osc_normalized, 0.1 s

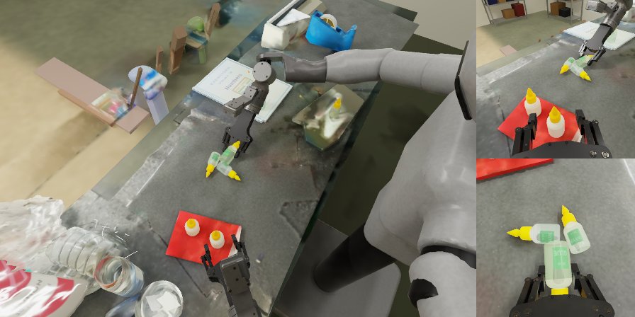R 496 27 20, -2 76 -65, 100 3 0, 36. L 328 304 131, 77 -56 -31, -59 -81 0, 56. Camera 201 427 761, 30 -44 -84, -83 -56 0

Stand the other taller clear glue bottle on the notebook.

[0.000, 0.000, 0.000, 0.000, -0.001, 0.005, 0.44, 0.000, 0.000, 0.000, 0.000, 0.000, 0.000, -0.56]
